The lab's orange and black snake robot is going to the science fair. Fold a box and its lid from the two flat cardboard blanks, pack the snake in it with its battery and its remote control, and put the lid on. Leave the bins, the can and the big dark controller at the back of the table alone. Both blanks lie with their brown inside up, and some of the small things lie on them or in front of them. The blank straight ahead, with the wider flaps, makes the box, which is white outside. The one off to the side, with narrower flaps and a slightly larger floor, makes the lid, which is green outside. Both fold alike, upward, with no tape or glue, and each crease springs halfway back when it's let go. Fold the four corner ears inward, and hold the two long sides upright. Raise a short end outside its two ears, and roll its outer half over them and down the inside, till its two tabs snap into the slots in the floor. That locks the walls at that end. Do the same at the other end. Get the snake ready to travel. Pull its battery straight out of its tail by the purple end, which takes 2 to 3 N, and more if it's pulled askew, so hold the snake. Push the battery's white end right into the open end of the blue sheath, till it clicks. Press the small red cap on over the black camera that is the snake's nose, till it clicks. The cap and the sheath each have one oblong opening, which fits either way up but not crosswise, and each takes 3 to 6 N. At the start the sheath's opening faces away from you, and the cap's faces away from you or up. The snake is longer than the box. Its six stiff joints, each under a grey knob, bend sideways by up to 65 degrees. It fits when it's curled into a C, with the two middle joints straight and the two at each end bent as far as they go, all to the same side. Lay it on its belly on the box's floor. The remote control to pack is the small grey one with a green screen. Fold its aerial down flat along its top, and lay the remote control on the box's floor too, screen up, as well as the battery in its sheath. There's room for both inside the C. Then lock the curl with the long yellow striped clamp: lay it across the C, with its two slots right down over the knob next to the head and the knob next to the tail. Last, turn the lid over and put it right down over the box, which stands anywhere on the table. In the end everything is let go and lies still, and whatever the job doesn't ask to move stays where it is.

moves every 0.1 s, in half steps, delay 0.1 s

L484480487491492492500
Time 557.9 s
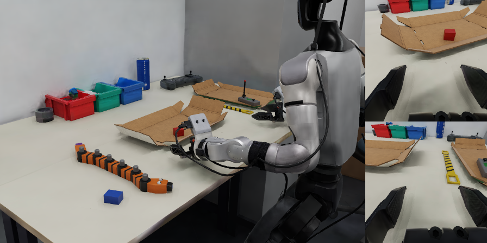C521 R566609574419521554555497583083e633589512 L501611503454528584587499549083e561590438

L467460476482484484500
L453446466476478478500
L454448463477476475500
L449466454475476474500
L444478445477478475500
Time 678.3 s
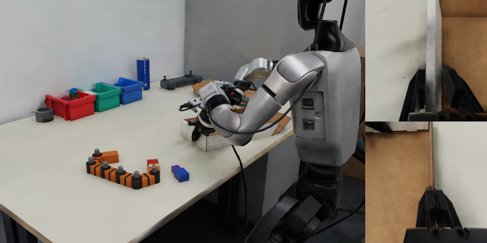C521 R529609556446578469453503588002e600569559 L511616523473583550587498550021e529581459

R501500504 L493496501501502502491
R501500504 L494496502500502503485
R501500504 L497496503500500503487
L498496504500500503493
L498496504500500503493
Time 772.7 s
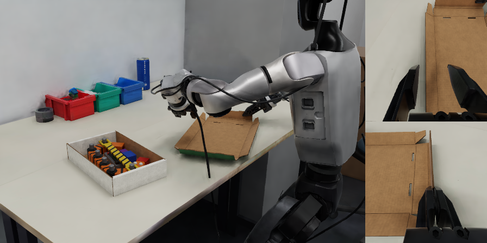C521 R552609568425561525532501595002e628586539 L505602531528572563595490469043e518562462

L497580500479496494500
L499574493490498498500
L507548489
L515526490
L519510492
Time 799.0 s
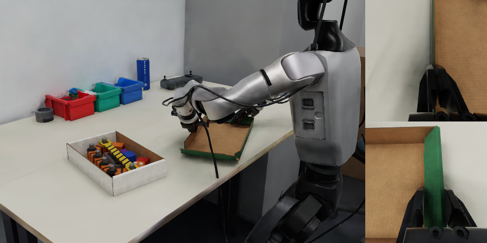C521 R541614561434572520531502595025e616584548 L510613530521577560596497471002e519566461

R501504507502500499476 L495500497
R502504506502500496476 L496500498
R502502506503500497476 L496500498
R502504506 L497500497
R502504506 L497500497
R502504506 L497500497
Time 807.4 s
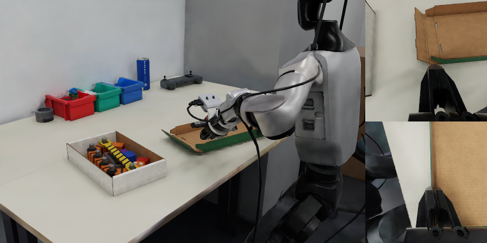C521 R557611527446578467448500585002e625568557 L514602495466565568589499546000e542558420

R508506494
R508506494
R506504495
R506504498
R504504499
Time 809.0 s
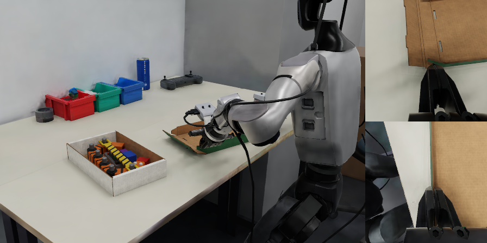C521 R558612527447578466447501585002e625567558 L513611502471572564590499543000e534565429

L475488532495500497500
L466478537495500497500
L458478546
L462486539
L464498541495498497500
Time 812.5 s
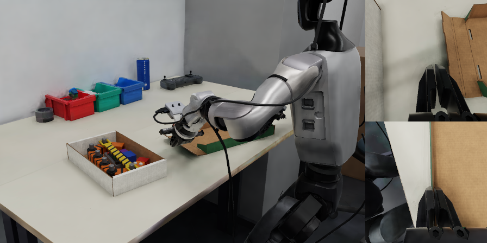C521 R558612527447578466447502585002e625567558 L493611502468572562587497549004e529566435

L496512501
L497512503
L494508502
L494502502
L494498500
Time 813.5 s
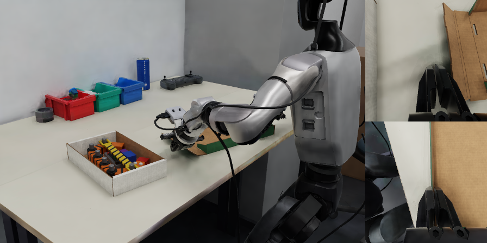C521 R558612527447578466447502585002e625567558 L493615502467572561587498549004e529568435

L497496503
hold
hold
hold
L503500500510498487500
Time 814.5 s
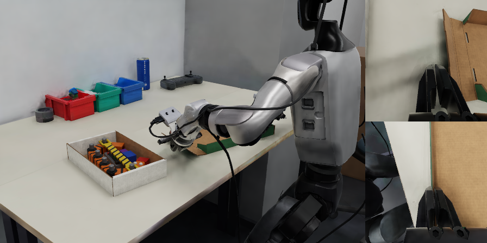C521 R558612527447578466447502585002e625567558 L494614503478567571583474550004e530569435

L511500507529492460505
L509496508530492461500
L517492511524486467500
L525486518519482473500
L535476523513478478505
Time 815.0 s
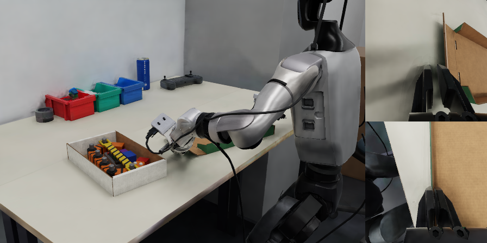C521 R558612527447578466447502585002e625567558 L495614504487557581568446549010e531571436

L541472531509478479505
L544472531510482481509
L544474531513486481506
L544484528514492483508
L547488531515498487505
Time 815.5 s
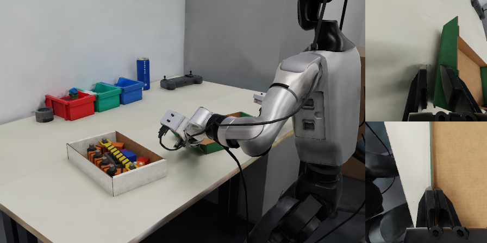C521 R558612527447578466448501585002e625567558 L503609509482554582552434555021e536576434

L552494534503506500506e522532510
L558500535491510511500e517530517
L546504524488512510500
L533508514480510517500
L530516511473510520500
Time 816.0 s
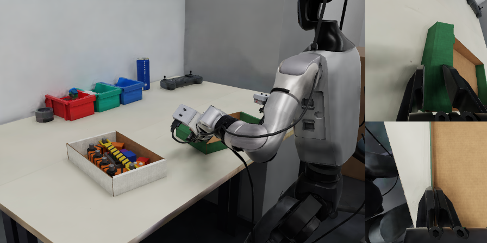C521 R558612527447578466448501585002e625567558 L509608515480555581556438555027e539580436

L528518508467510525500
L524520504465508527500
L521524500465508527500
L518524500465508527500
L514526501466514528500
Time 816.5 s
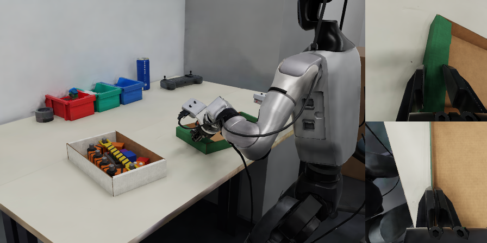C521 R558612527447578466448501585002e625567558 L511610516469567568568466565027e536580440

L510526502472520529500
L507526502475526529500
L504526502478526529500
L506522500484518518500
L506516498491510508495
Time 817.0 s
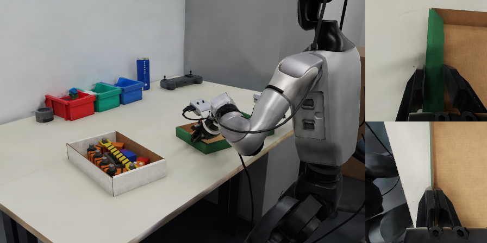C521 R558612527447578466448501585002e625567558 L511614517462570560582495558027e532580444

L507512496494506502495
L506510498
L503508500
L499508498497502497491
L496508498499502498492
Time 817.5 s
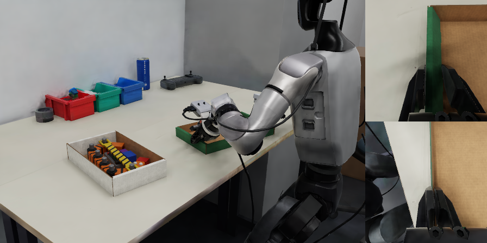C521 R558612527447578466448501585002e625567558 L510615517461570560583499555022e532579445

L497506500499502498489
L496504501499502498492
L497504500499500498486
L499502498500500500488
L500502500500500500493
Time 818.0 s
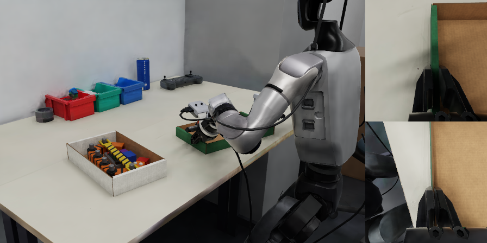C521 R558612527447578467448501585002e625567558 L509615517463571559584498554009e531578445

L500502500500500500493
L500502500500498500493
hold
hold
hold
hold
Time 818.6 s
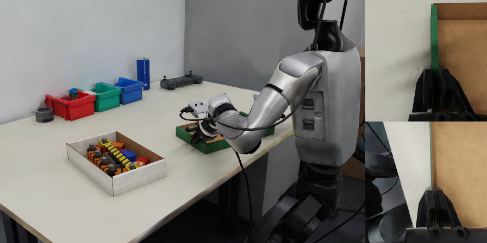C521 R558612527447578467448501585002e625567558 L509615517463571559584498555009e531578445

hold
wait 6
L502502499500500500522
L502502499500500500522
L503502500500502500516
L507502502
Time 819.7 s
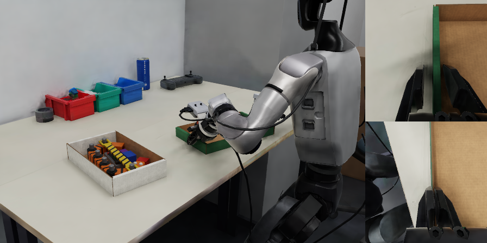C521 R558612527447578466447501585002e625567558 L508615517461571559583499556028e531579445

L506500500
L504500502
hold
L496470498
L489442493502502499500
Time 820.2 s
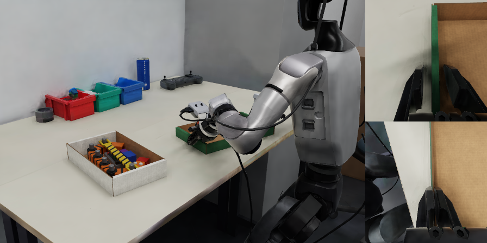C521 R558612527447578466447501585002e625567558 L508615517462571559583499555029e531578444

L487420490
L474428485509518498500
L462440477516532500500
L449446470521538503513
L447446471524540504513
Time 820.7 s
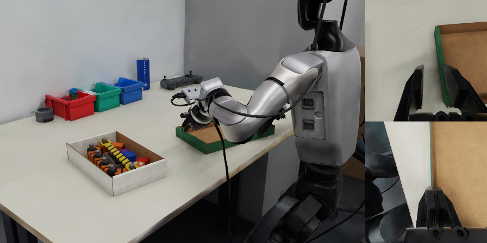C521 R558612527447578466447501585002e625567558 L503602511473568568591495541035e528568438

R498484501503498503498 L460440474525540505518
R497470503505498506498 L474442472524540506512
R488468510514492520498 L501440473524538506513
R479474518520490530498 L517438473524538506508
R472478523527486538498 L536434475524538506506
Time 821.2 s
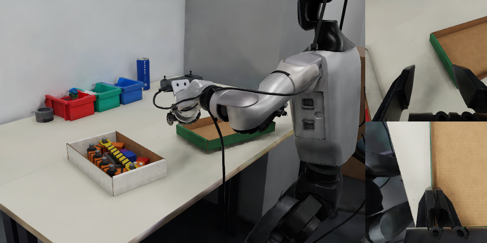C521 R558609527445577468446496584002e626565558 L500593504495557582599491513058e530559430

R473480520527484538498e516478500 L543430477525538508500
R471480519529484538498e514480501 L552430478525538508500
R473482520528484537498 L553428479526540509500
R474482522528484537498 L553430476526540509500
R477484525528484537498 L552432475525540508500
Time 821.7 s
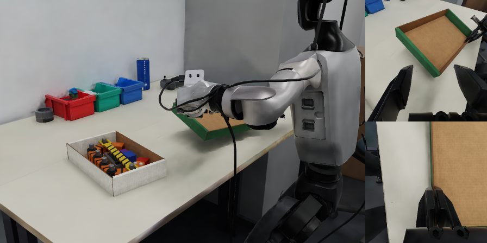C521 R554606532429566476442466574002e630562558 L513582497520544588598492481062e536555424

R475484523528484537498 L531454484516524507500
R477484522529484538498 L509474492509510505500
R477484522531484537498 L497488497
R478484521530484535498 L493494498
R479484518530484535498 L492496499
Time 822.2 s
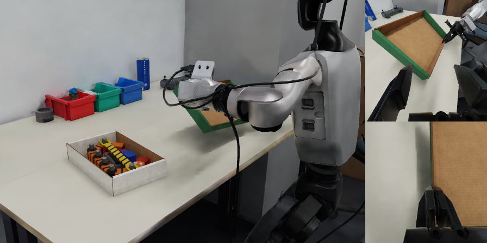C521 R549604537415549480449435556002e632562557 L519575495533537587594497466062e538555422

R480484520527484535498 L492496499
R481484518528484534498 L494496500
R480484520528484534498 L497496500
R481484518530484535498
R483486520530484535498
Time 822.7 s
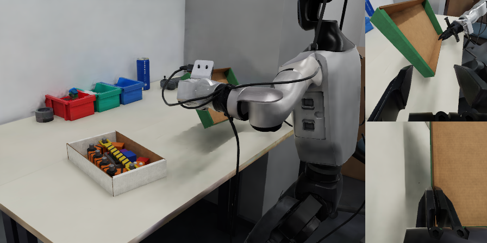C521 R546602541408532479462416538002e630564556 L518575495532536588594498467062e538555422

R483488520528484534498
R483488520528484534498
R490494513520488520498
R493494514517490517498
R490490513515492518498
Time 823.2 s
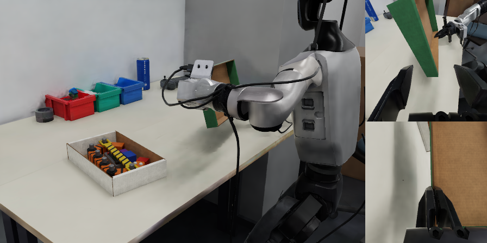C521 R542600544405516473479404518002e626568557 L518575495531536588594498467062e539555422

R489490515518492521498
R490492513517492520498
R492492515517490520498
R490492516517490520498
R493494514514494514498
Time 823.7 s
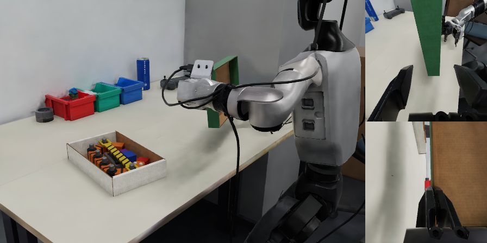C521 R540599547405504468494400506002e622570557 L518575495531536588594498467062e539555422

R496498508509498508498
R498496504
R497496505
R497496505
R497496505
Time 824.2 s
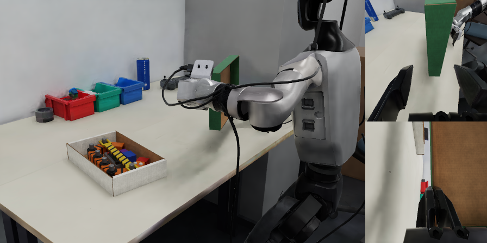C521 R540599548406502466498400501002e620571557 L518575495532536588594498467062e539555422

R497496503
R498496501
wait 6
L509508516499498498500
L516514528497498497500
L518514527
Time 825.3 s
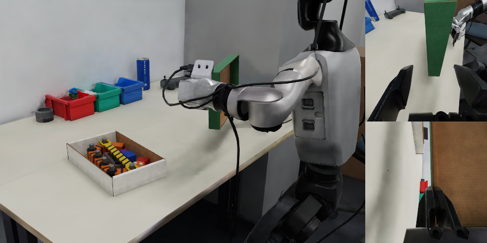C521 R539599548406501467499400501002e620571558 L519575496531536588595498468062e538555422

L515514524499500496500
L512514521
L512512521499498496500
L511512517
L507508512
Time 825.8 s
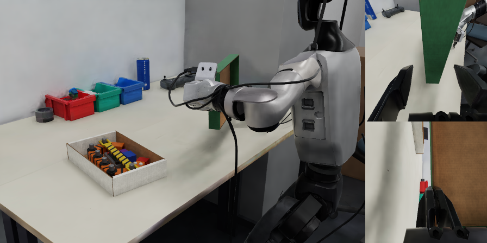C521 R539599548406501467499400501002e620571558 L521578501531536588595495469062e537555423

L506506510
L506506513
L507506515
L507506515
L505506509
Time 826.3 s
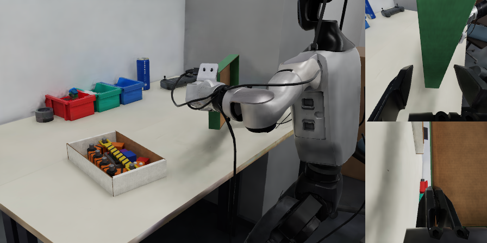C521 R539599548406501467499400501002e620571558 L523579504530536588595494469062e536556424

L504504505
hold
hold
L501502502500500500460
L501502502500500500460
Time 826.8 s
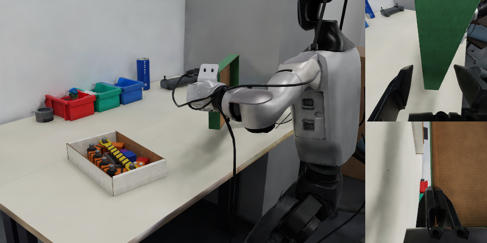C521 R539599548406501467499400501002e620571558 L523579505531536588595494470055e535557425

L500500500500502500460
L500500500498502501469
L500500500500500500469
L500502500500500500469
hold
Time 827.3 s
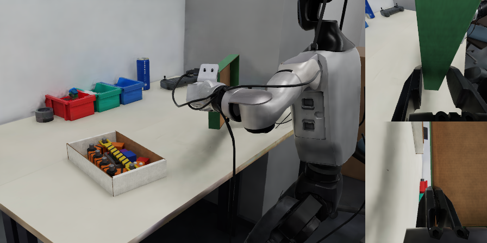C521 R539599548406501467499400501002e620571558 L523579505531536588595494469032e535557425

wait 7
R500500500500498500528
R500500500500498500528
R501502502499500498519
R502504499
hold
hold
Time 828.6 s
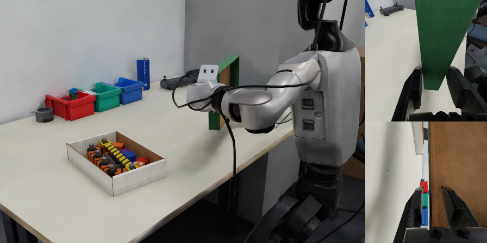C521 R539598548406501466498400501028e620570558 L523580505531537588595494469032e535557425

hold
R523500509
R548500517
R563498523
R562496518
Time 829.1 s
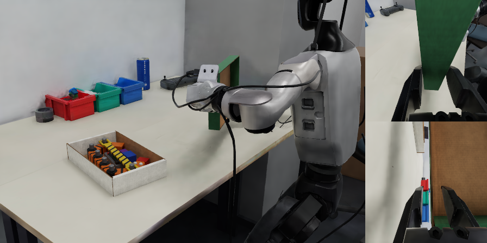C521 R545599550406502467497400502028e623569558 L523580505531537588595494469032e535557425

R562496521
R565500524
R543502516 L480496485497494515490
R519502507 L460492471495486528490
R504502502 L447490461492482540490
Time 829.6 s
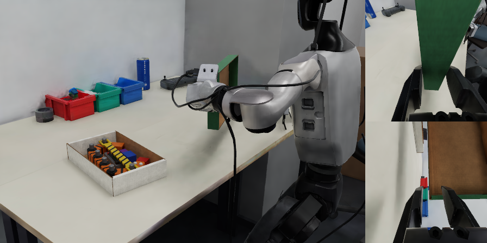C521 R556598554406500466499400502028e628564558 L521580503527538588596497472032e536556424

R505504503 L444484461495482544490
R505504503 L442482462493482545490
R505504503 L441484461493480545490
R503504503 L441488458492480543490
L443490457492480543490
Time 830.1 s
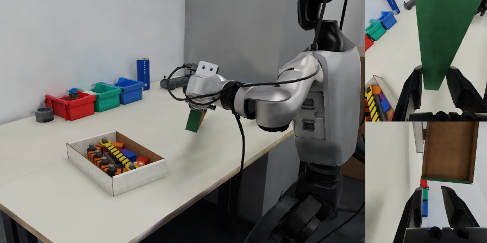C521 R557598554406501466499400502028e628564558 L510578495502547588596524485032e542554420

L443494454490480545490
L443498454489480543490
L446502451489480543490
L445506450491480542490
L447510446491480542490
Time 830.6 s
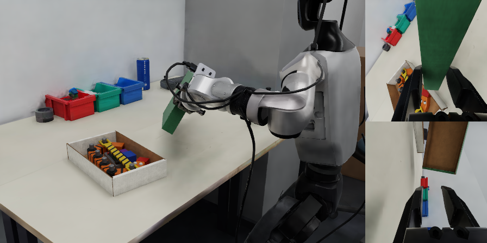C521 R557598554406501466498400502028e628564558 L497577484471547584584554499032e548557417

L449512446488480542490
L451516445488478542490
L452516443488478542490
L454520442488480539490
L455524444487480537490
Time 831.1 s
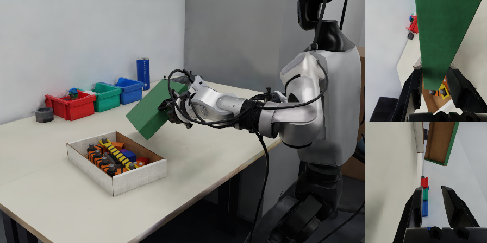C521 R557598555406501466498400502028e628564558 L486579473445538575563578507032e553562417

L455524444488480539490
L457522445488480539490
L458524444488482539490
L462522448488482536490
L476520462491488523490
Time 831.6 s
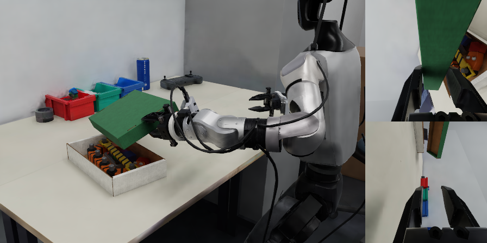C521 R557598555406501466498400502028e628564558 L476582462427524564539592510032e555566418

L483522470491488521490
L484522474491490523490
L484524477491488523490
L491518486492494515490
L499520493493494511490
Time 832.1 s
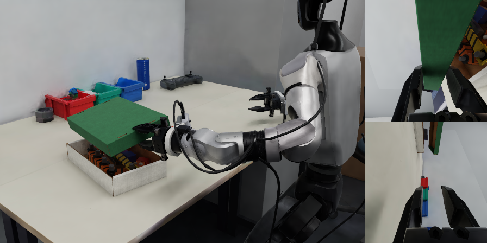C521 R557598555406501466498400502029e628564558 L471586456418512556521597509032e555571420

L499520496493494511490
L500520497495494512490
L500522497495494512490
L502522499495494512490
L502522499493494511490
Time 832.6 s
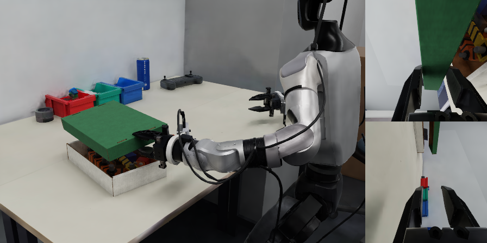C521 R557598555406501466498400502029e628564558 L471589456415505552512599509032e555574422

L502516499494496508490
L503510500495498504490
L501506502
L501504502
L503502503
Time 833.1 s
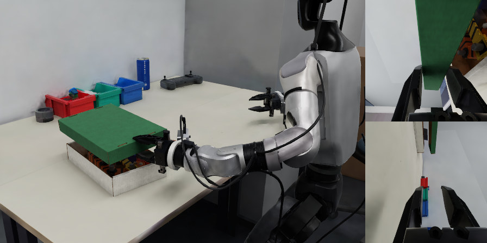C521 R557598555406501466498400502029e628564558 L470591455413503550507599508032e555576423

L503502500
L503502500
hold
hold
hold
